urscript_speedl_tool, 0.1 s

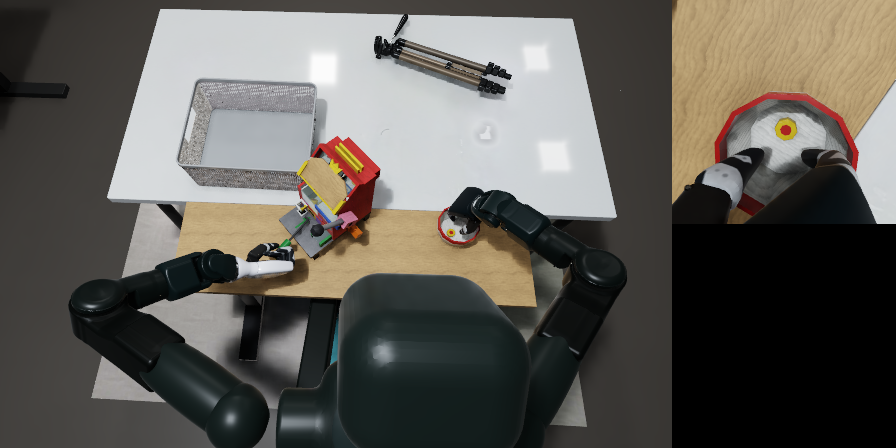R 314 1084 452, -7 99 -12, -44 8 89, 29, tips -29 56 215, -22 101 208, -28 67 143, -46 80 131, -69 90 130. L -157 1071 382, 26 68 69, 77 29 -57, 17, tips 8 74 218, 2 113 213, 16 73 152, 34 84 140, 58 94 142. Camera 1137, -1 92 39, 100 1 0

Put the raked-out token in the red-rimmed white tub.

speedl(in_tool([-0.002, 0.009, -0.024, -0.04, 0.00, 0.00]), a=5) # right
rq_move(159) # right
set_thumb([0.000, 0.000, 0.000]) # right
set_index([0.000, 0.000, 0.000]) # right
set_middle([0.000, 0.000, 0.000]) # right
set_ring([0.000, 0.000, 0.000]) # right
set_little([0.000, 0.000, 0.000]) # right
speedl(in_tool([0.000, 0.000, 0.000, 0.00, 0.00, 0.00]), a=5) # left
rq_move(255) # left
set_thumb([0.000, 0.000, 0.000]) # left
set_index([0.000, 0.000, 0.000]) # left
set_middle([0.000, 0.000, 0.000]) # left
set_ring([0.000, 0.000, 0.000]) # left
set_little([0.000, 0.000, 0.000]) # left
